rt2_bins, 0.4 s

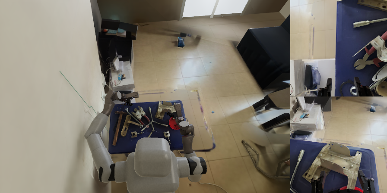R 468 -229 149, 80 13 -58, 16 -99 0, 70. L 605 124 120, 23 -43 -87, -97 -7 -23, 48. Camera -83 26 1348, 51 -2 -86, -6 -100 -2

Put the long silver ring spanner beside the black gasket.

0 128 128 128 128 128 128 0 99 141 128 153 136 49 81
